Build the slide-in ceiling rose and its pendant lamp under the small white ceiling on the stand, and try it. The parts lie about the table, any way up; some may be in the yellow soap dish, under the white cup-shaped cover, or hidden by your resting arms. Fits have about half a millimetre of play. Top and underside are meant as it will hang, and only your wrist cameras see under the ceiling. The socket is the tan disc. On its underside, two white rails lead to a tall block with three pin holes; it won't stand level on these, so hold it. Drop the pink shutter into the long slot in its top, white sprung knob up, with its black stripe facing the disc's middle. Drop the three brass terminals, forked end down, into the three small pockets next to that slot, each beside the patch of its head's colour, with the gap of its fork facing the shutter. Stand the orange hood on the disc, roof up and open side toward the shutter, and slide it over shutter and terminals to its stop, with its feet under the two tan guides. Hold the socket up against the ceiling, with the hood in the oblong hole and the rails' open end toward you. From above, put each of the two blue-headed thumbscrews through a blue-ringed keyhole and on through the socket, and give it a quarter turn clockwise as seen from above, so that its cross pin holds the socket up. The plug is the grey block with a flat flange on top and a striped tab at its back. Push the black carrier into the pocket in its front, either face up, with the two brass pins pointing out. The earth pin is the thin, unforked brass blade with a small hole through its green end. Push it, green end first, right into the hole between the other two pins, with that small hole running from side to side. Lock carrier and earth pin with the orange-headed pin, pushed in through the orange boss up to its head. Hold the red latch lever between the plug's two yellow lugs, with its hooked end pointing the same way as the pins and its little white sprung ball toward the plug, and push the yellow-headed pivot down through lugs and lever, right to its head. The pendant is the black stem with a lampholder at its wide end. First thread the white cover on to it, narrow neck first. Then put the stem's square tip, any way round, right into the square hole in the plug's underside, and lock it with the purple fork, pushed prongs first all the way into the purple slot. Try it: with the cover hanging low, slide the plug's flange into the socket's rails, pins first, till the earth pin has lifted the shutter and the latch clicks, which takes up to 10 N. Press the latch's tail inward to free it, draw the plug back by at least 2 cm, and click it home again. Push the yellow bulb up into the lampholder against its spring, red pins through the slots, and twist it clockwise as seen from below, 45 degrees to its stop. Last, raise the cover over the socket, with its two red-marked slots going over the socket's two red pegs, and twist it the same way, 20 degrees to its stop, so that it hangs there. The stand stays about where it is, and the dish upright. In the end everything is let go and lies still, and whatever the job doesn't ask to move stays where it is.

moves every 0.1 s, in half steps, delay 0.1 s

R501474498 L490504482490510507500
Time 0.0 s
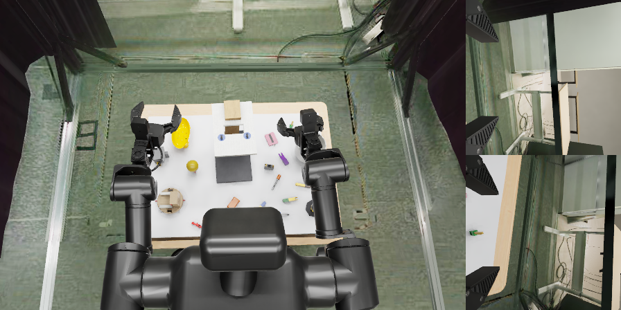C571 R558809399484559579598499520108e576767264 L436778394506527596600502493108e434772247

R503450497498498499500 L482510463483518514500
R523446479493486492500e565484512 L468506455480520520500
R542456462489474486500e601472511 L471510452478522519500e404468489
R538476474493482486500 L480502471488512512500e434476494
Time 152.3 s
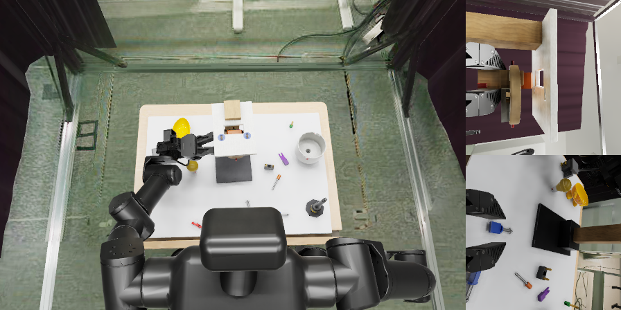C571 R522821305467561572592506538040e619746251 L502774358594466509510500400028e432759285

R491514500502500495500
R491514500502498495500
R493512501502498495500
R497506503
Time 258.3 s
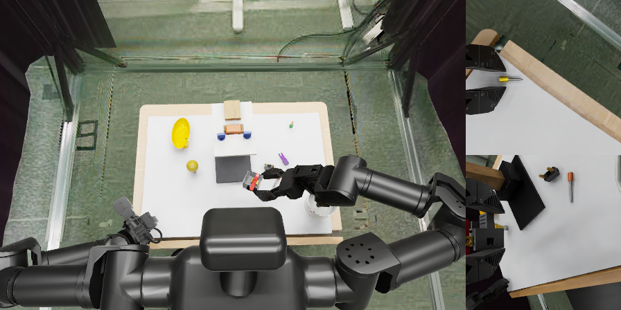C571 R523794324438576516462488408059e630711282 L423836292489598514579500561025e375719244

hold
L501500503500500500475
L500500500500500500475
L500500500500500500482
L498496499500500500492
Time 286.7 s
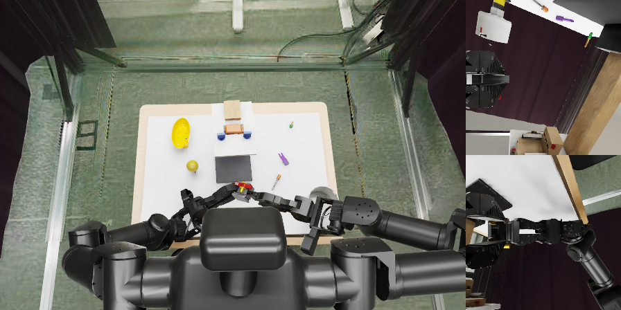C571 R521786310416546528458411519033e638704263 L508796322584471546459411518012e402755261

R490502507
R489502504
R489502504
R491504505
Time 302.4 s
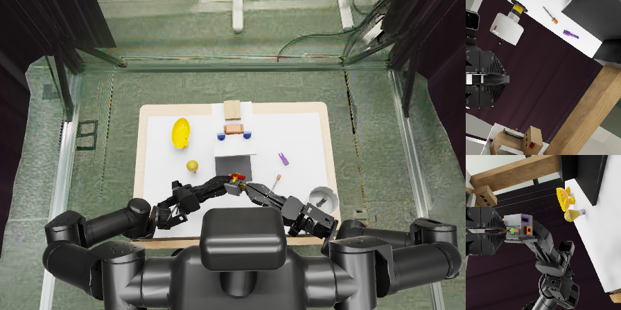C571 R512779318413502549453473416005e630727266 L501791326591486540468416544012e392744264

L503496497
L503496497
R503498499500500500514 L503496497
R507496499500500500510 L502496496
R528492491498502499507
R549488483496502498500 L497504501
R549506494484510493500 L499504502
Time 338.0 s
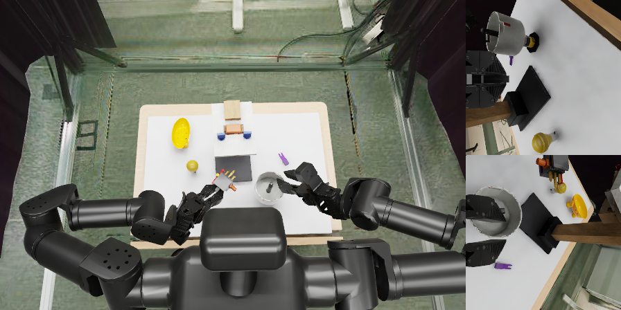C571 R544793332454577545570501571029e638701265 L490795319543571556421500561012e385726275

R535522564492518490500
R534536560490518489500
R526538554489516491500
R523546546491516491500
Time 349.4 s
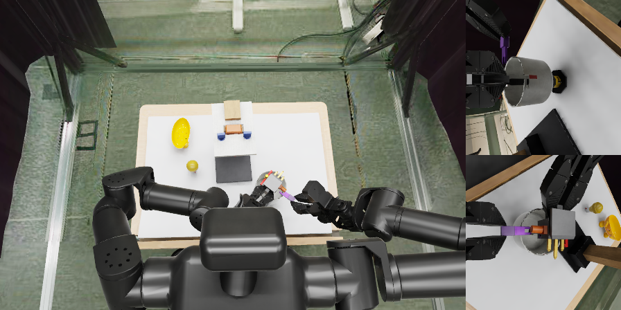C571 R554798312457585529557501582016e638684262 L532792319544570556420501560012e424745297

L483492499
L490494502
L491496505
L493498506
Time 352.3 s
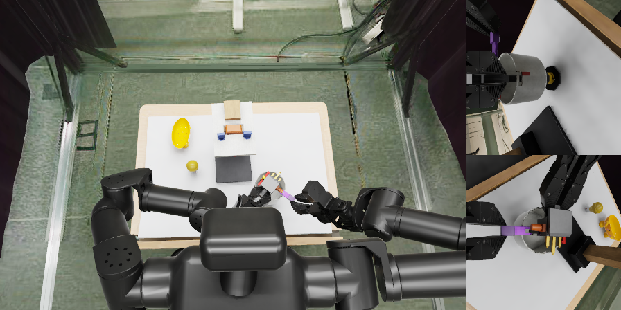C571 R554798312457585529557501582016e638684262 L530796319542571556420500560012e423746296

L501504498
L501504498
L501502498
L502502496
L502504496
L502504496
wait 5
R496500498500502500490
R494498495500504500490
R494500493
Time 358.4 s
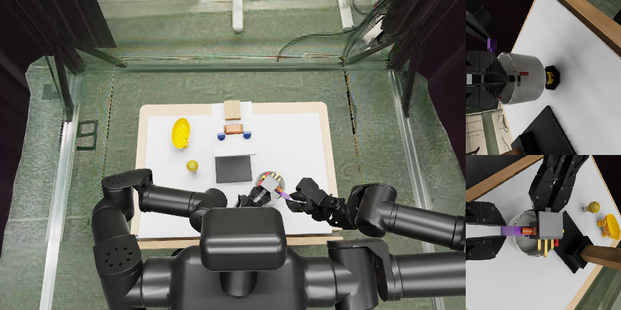C571 R550797313458586529559502581016e638690263 L530797320542571557420499560012e423746296

R501508498
R501508498
R501508498
R501508498
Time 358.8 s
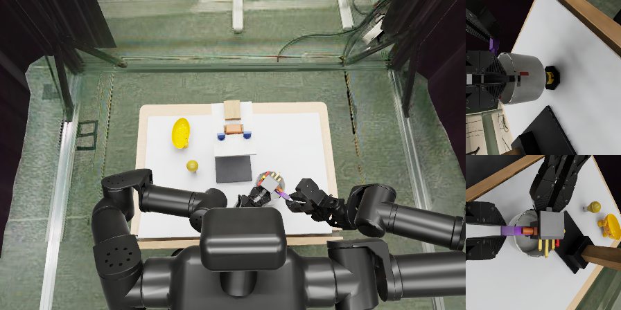C571 R550798313458586529559502581016e638691263 L530797320542571557420499560012e423746296

R501504498
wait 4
R501500503
R500496504
R500494504
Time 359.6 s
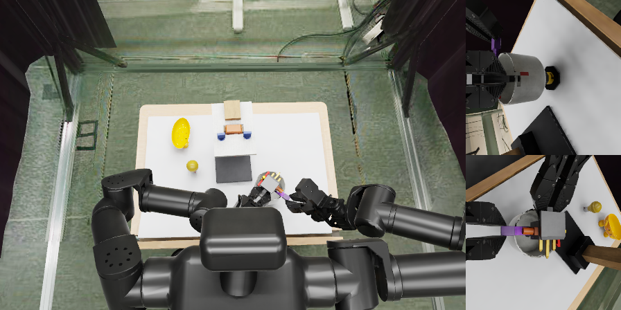C571 R550799313458586528559502581016e638692263 L530797319542571557420500560012e423746296

R500492504
R498490504
R498490504
R498490504
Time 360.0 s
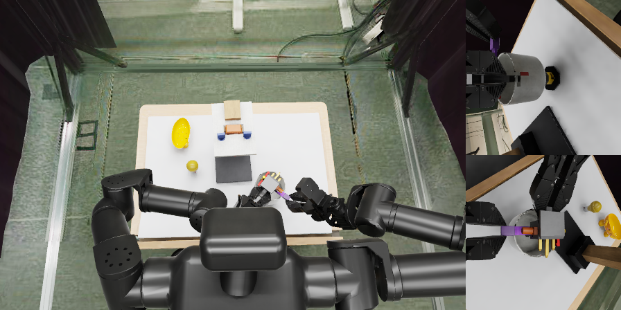C571 R550798313458586528559503580016e638691263 L530797319542571557420500560012e423746296

R500490504
R500490504
R498490504
R498492504
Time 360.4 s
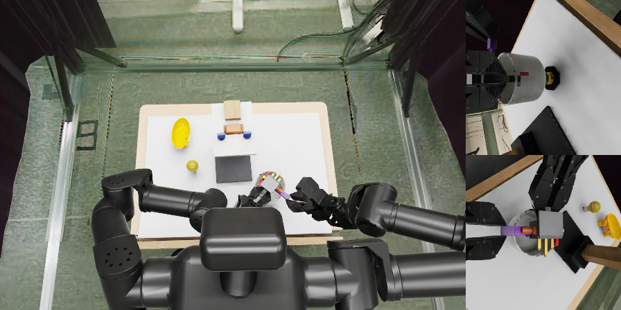C571 R550797313458586528559503580016e638690263 L530797319542571557420500560012e423746296

R498494504
R498496504
R498496504
R498496504
R498496504
R498496504
R498496504
R498496504
R498498504
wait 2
R502504501
R504508502
R506512501501502498490
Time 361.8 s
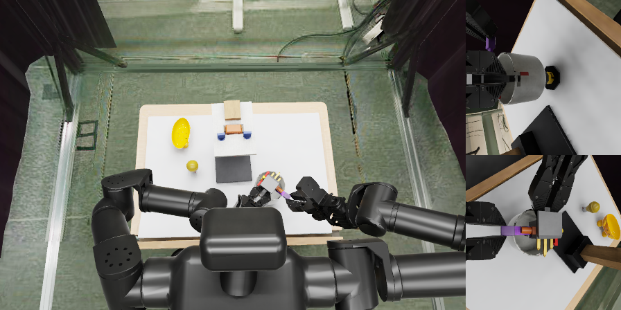C571 R550796314458586528559502581016e638690263 L530797320542571557420499560012e423746296

R507514499
R506510496
R504508495
R504506495
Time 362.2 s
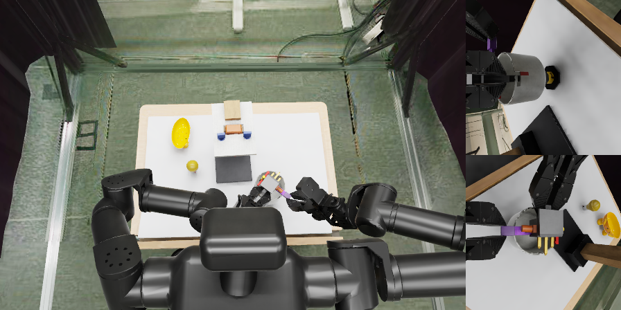C571 R550797314459586529559501580016e638690263 L530797320542571557420499560012e423746296

R504506495
R504506495
R504506495
R504506495
R503506497
R503504497
R502502496
R502502496
R502502496
R502502496
R501502498
R501502498
hold
R497502501
R495502502
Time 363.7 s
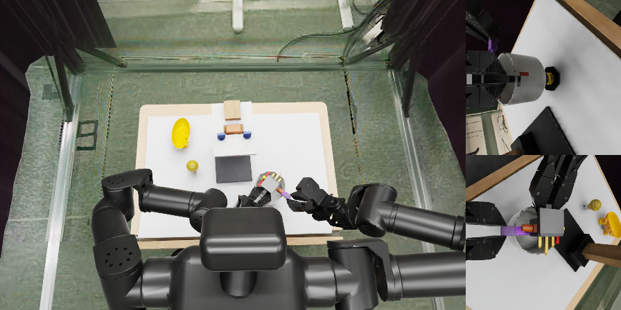C571 R551798314459586529560501580016e638691263 L530797319542571556420500560012e423746296

R493502506
R493500506
R492500507
R490500507
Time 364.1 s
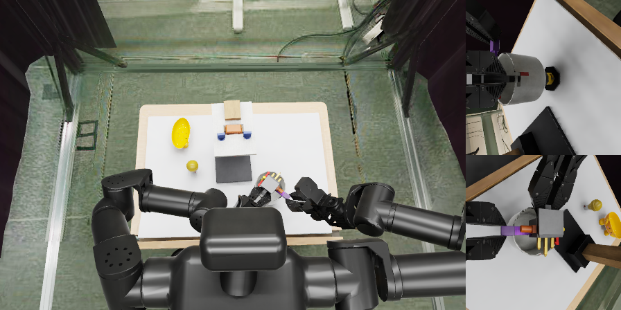C571 R550798314459587529560501580016e638693263 L530797319542571556420500560012e423746296

R500500500
R500500500
hold
hold
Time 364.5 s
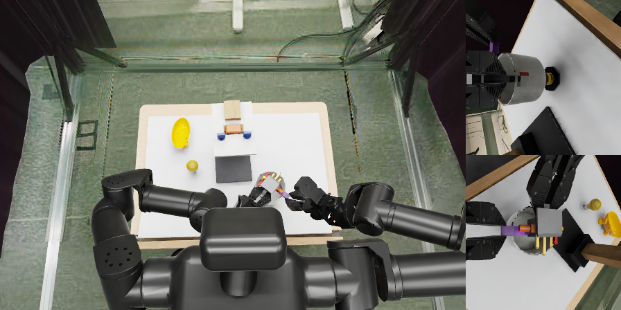C571 R550798314459586529560501580016e638693264 L530797319542571556420500560012e423746296

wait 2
R493500506
R490500508
R486498511
R486498511
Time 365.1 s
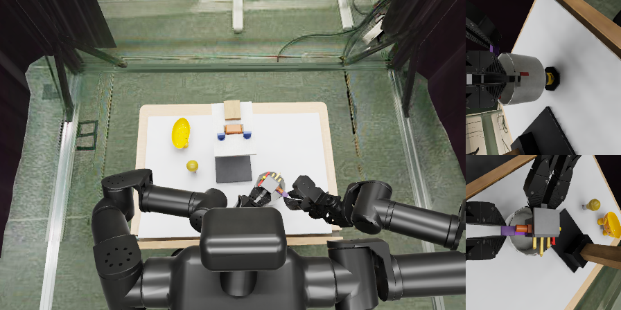C571 R548798315459587529560501580016e638696264 L530797319542571556420500560012e423746296

R485498513502498501490
R482496516
R478494519
R500500500500500500490 L502500495
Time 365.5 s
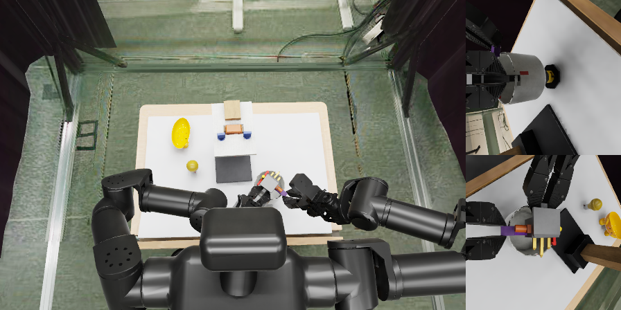C571 R547799317461587528559501581016e638700265 L529797320541571558420499559012e423746296

R500500500 L506500492
L506500492
R497498503 L502500495
R497498503 L503500493
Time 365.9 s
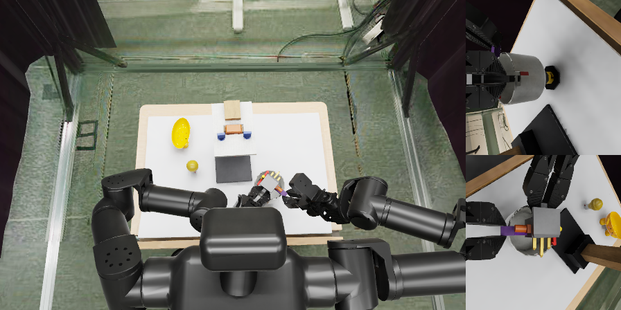C571 R547800317461588528559501581016e638701265 L529797320541571557420499559012e423746296

R497498503 L503500493
R492498507 L503500493
R488496512 L503500493
R484494515 L505500494
R481492518 L505500494
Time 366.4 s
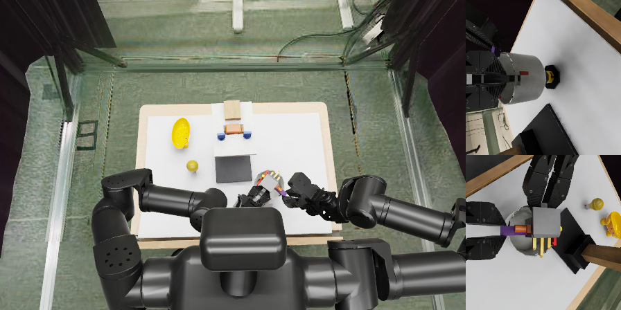C571 R547800317461588527559501581016e637702265 L529797320541571558419498559012e423746296

R477490521505500504490 L506500492
R500500500500500500490 L508500488
R500500500 L508500486
L508500486
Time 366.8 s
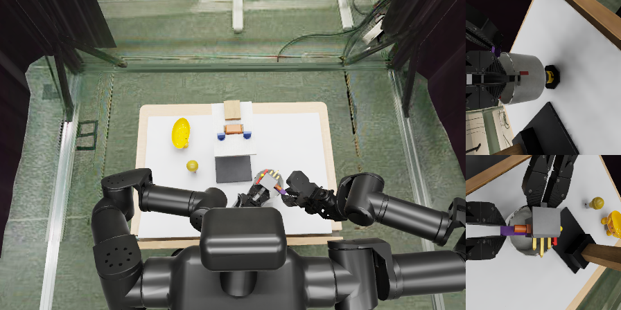C571 R547800318462588527559500581016e637705266 L529797321540571558419498559012e423746296

R497498503 L508500488
R497498503 L508500488
R497498503 L508500488
R503496499 L508500488
R510494493503500503490 L508500488
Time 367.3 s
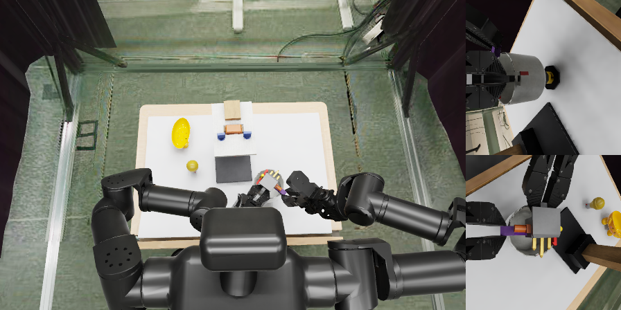C571 R547800318462589527559500581016e637704266 L529797321541571558419498559012e423746296

R515492491 L506500487
R517494486503500503490 L505500489
R518496489 L501500494
R520498489 L500502496
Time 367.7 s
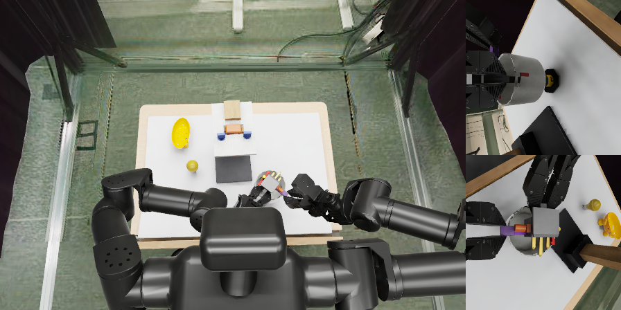C571 R549798316459587528558501581016e638696264 L530797319543571556420500560012e423746296

R519498493 L496500500
R519498493502502501490 L494502504
R516496494 L495500502
R515496491
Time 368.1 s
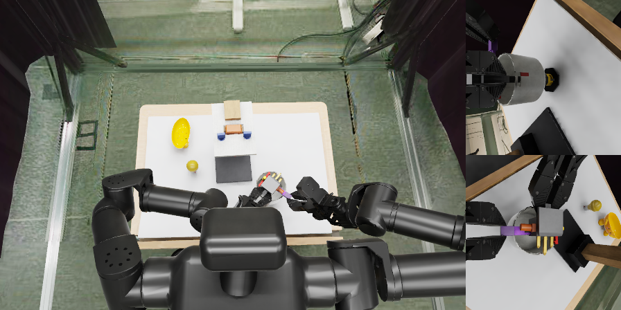C571 R551798314458586529559501581016e638690263 L530797319543571556420500560012e423746296

R510498493
R503502493
hold
hold
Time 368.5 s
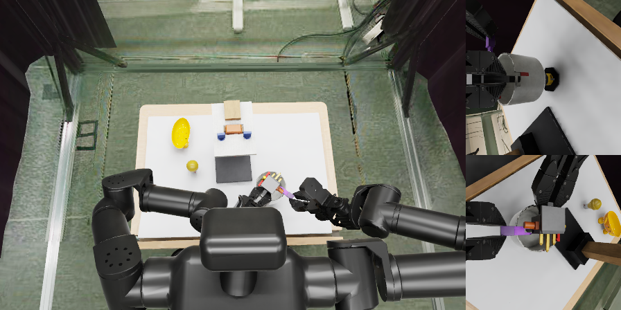C571 R553797314459586530559501581016e638687263 L530797319542571556420500560012e423746296

hold
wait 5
R496502498499500497490
R492502494495502496490
R486500498497502497490
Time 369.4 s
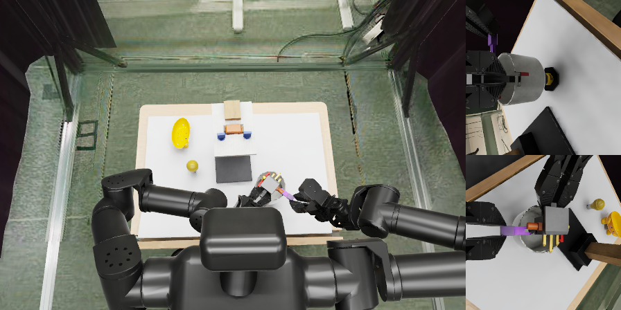C571 R553798312460587528560501580016e638688263 L530797319542571556420500560012e423746296

R489496504
R494496504
R498496504
R498498504
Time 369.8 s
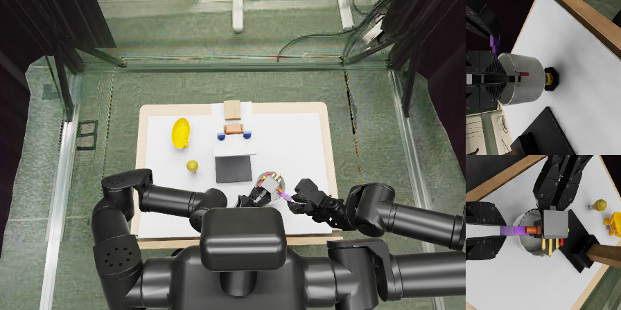C571 R551798312461588528560501580016e638691263 L530797319542571556420500560012e423746296

R500498504
R500498504
R500498504
R498498504
R498498504
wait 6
R500498504498502499490
R499496508
R498496510
R499498506
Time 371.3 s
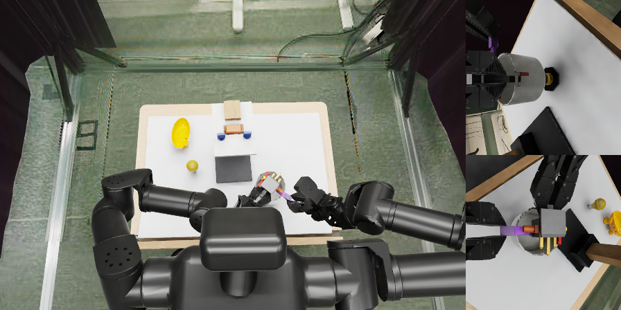C571 R551798313462588527561501580016e638692264 L530797319542571556420500560012e423746296

hold
hold
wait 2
R500500500499500497490
R497500501497500497490
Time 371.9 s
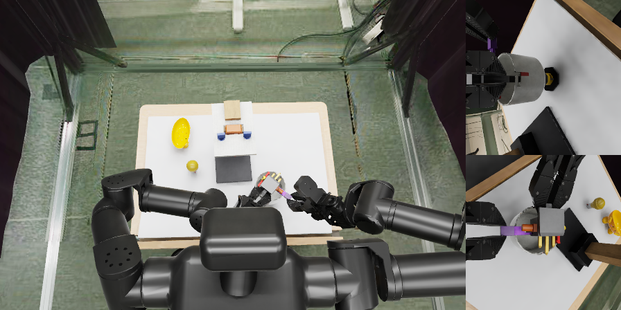C571 R551798313462588527561501579016e638693264 L530797319542571556420500560012e423746296

R491498505
R492498507
R495500506
R495500506
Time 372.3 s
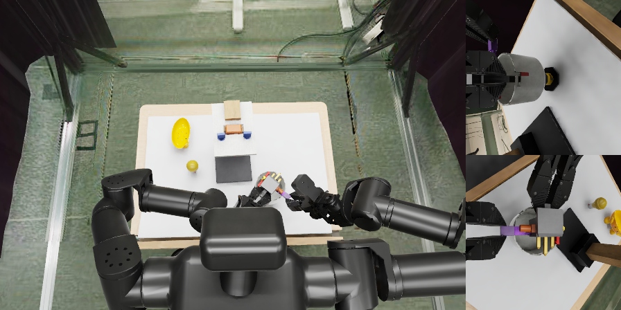C571 R550798314463589526561501580016e638696264 L530797319542571556420500560012e423746296

R493500506
R493500506
R494500504
R500500500
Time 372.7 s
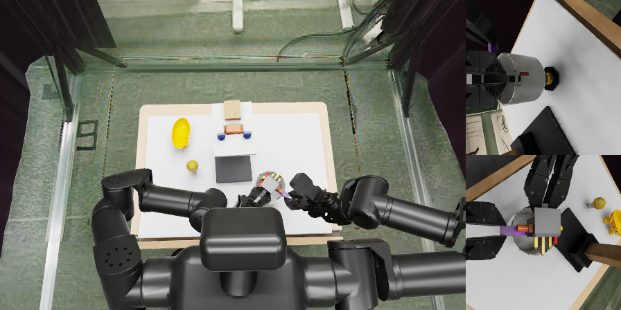C571 R549798315463589527561501580016e638699265 L530797319542571556420500560012e423746296

R500500500
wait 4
R497500501
R494500504
R493500506
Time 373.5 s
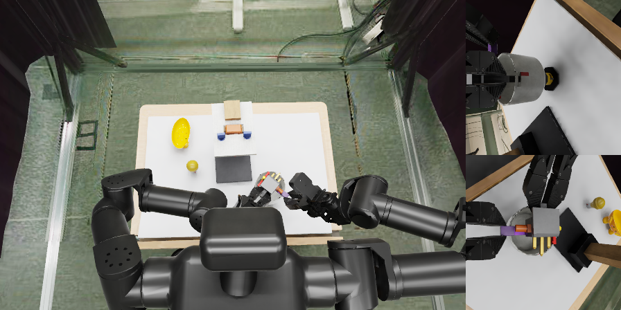C571 R548798315463589527561501580016e638700265 L530797319542571556420500560012e423746296

R493500506
R492500507
R500500500
R500500500
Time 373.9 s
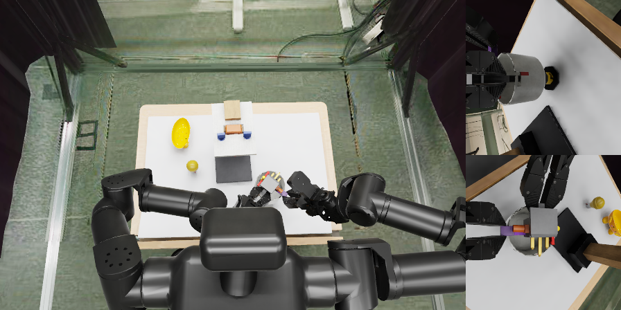C571 R547798316463589526561501580016e637702266 L530797319542571556420500560012e423746296

hold
hold
hold
R499498502501498498490
R499496502
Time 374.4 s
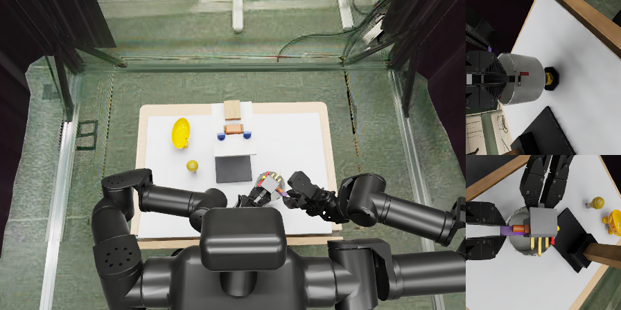C571 R548798316463589526560501580016e637702266 L530797319542571556420500560012e423746296

R497496503
R494496504
R490496507
R490496507
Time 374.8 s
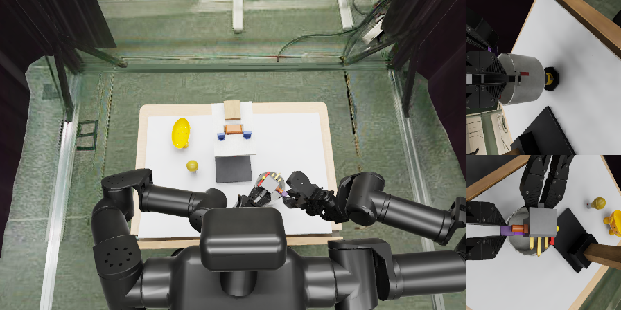C571 R547798316464590526560501580016e637704266 L530797319542571556420500560012e423746296

R490496508
R488496508
R489496506
R491496505 L503502497
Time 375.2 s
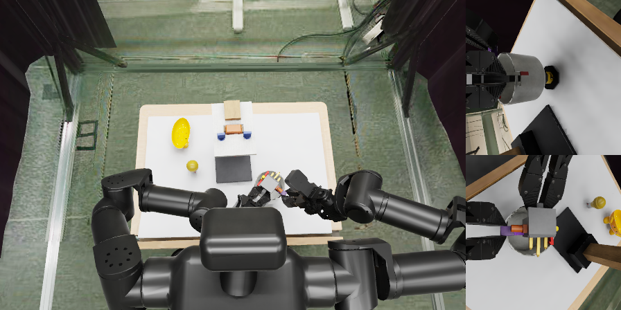C571 R547798317465590526560500580016e637706267 L529797320542571557420499560012e423746296

R494496504 L503502497
R492496503 L503500497
R492496503 L503500497
R494496504 L503502497
R494496504 L502502496
R492496503 L503500497
R495496502 L502498501
R497498501 L502496505
L502496505
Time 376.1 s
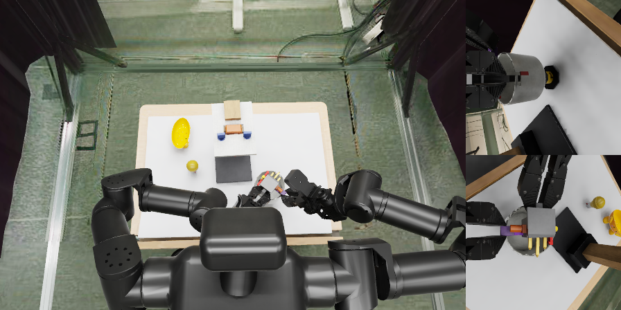C571 R546798317465590526560500580016e637706267 L529797320542571556420499560012e423746296

L500496504
L500498504
L500498504
L500498504
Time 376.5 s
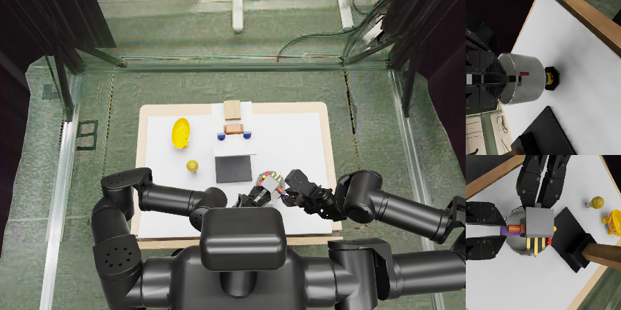C571 R546798317464590526560501580016e637706267 L530797320542571556420500561012e423745297

L500498504
L499498506
L500498504
L498498504
L498498504
L498498504
L498498504
L498498504
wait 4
R502500501499500497490
R501502503497502497490
R497502507
R493502510
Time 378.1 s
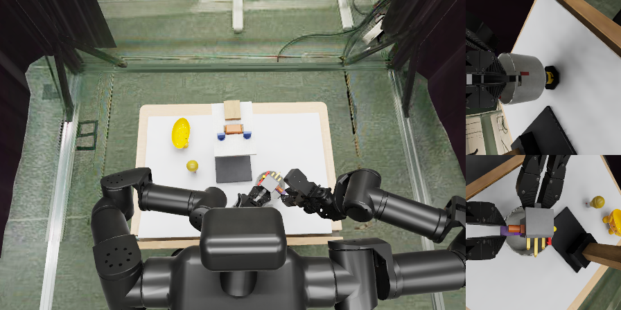C571 R546797317465590526560500580016e636708267 L529797320542571556420500561012e423745297

R491500511
R489500510 L503498497
R488500512 L504498495
R500500500 L507498494
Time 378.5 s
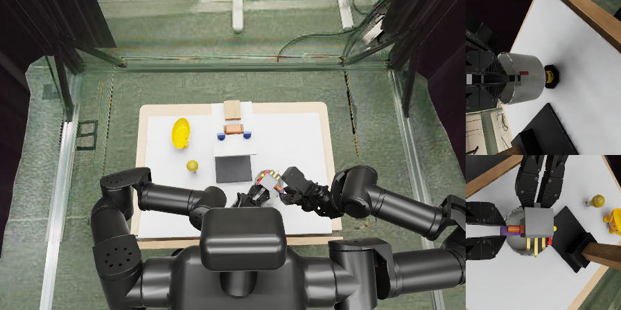C571 R545798319466591525560500580016e635711269 L528797321541571557420499559012e422745297

R500500500 L508498493
L509500491
L508500493
L508500493
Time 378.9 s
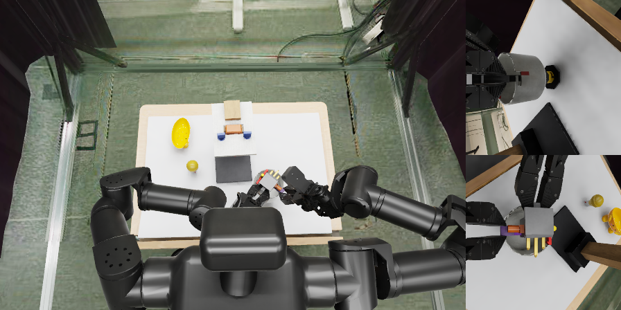C571 R545798319466590526561500579016e635711269 L529797321541571557420499560012e422745297

L508500493
L508500493
L508500493
L505500494
L505498494
L504498495
L504498495
R497500503 L504498495
R495500506 L504498495
R491500509 L504498495
R491498511 L505498494
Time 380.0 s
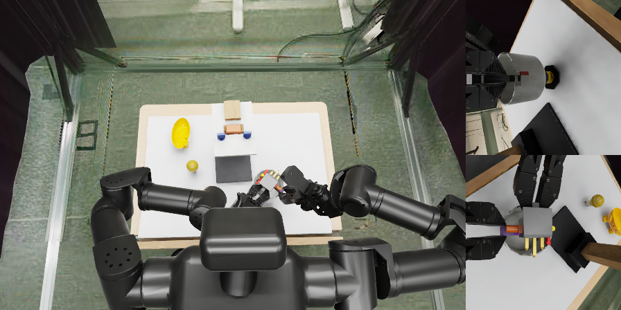C571 R544798319466590525561501580016e635713269 L528797321541571557420499560012e422745297

R491498511502498501490 L505498494
R490498513 L505498494
R490498513 L505498494
R488498512 L508498493
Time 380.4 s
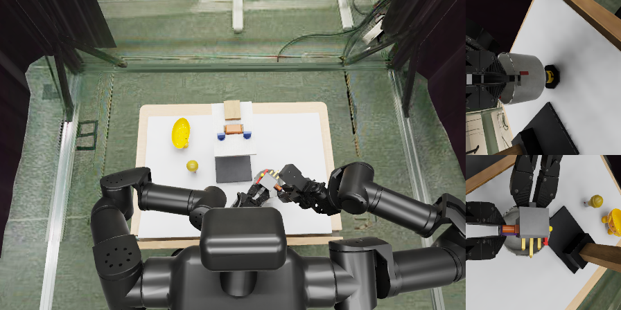C571 R543798321466591525560500580016e633716270 L528797322541571557419498559012e422745297

R491498511 L509498491
R492496507 L509498489
R493496506 L510498487
R493496506 L510498487
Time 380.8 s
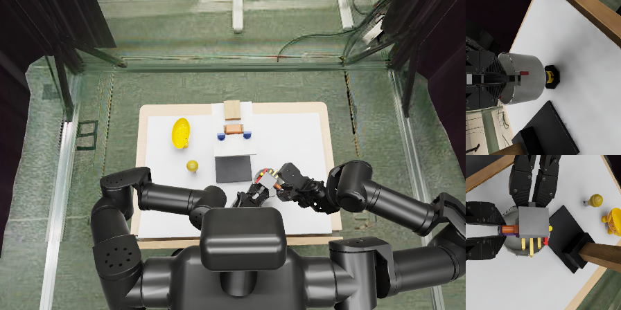C571 R542798321466591525560500580016e633717271 L528797322540571558419498559012e422745297

R493496506 L510498487
R493496506 L510498487
R493496506 L510498487
R493496506 L510496487
R501500503500500500514 L502500495498502499490
R506504501501500498510 L498502499500500500490
R506504501501500498508 L498502499
R514506493 L494502504
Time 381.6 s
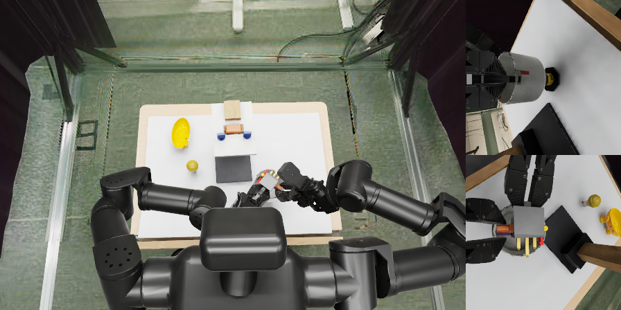C571 R542798322465590525560500580024e633717271 L529797321541571557420499560012e422745297

R518504489 L494502504
R518506490 L494502504
R519508493 L494502504
R519510491 L495502502
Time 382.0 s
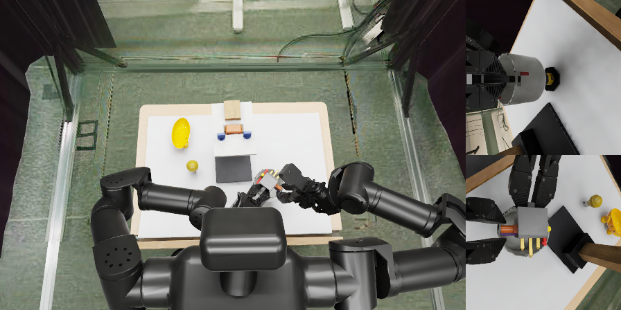C571 R543798321465590525560500580025e634715270 L529797322541571557420499560012e422745297

R522512490 L495502502
R518510490
R512508492
R509506495
